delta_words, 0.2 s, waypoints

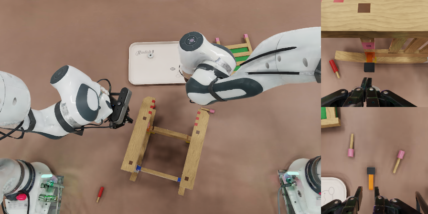R 120 959 434, 13 99 1, 6 0 -100, 22. L -146 938 292, 45 88 -13, -27 0 -96, 0. Camera 1034, -2 94 35, 100 2 0

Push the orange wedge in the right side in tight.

R right 5 up 11 near 1 tipnear 1 ccw 10 tipleft 1 L right 0 tipaway 0
